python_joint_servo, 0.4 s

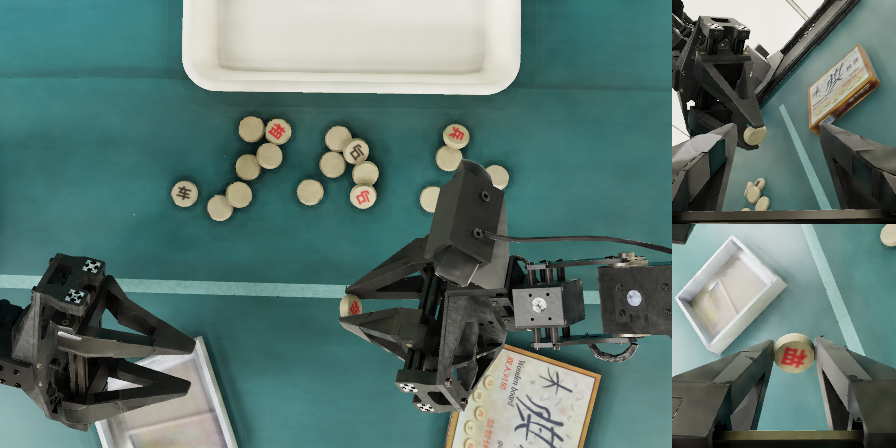R joints 5 4 45 -3 -18 38, -33 -12 118, -6 85 -52, 84 -24 -49, 21. L joints -14 11 74 -1 -87 46, -82 127 146, -23 -97 2, -68 14 -72, 45. Camera -10 2 863, 5 1 -100, 2 -100 -1
right.servo_j([0.081, 0.073, 0.784, -0.046, -0.312, 0.661])
right.gripper.move(0.021)
left.servo_j([-0.245, 0.201, 1.298, -0.011, -1.519, 0.802])
left.gripper.move(0.045)

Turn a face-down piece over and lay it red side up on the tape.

right.servo_j([0.064, 0.117, 0.516, 0.078, 0.274, 0.399])
right.gripper.move(0.011)
left.servo_j([-0.294, 0.202, 1.349, -0.007, -1.565, 0.799])
